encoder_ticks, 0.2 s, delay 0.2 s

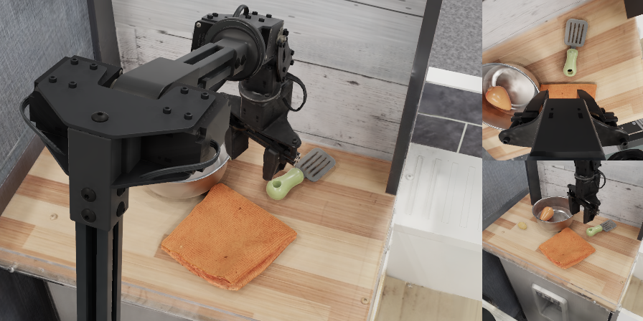R joints -1 16 13 0 60 20, 337 -5 77, 0 1 -100, -37 -93 -1, 37. Camera -170 -163 684, 62 21 -76, 32 -95 0
2037,2235,2198,2049,2735,2274,37

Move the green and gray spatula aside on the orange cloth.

2007,2312,2131,2043,2728,2305,36
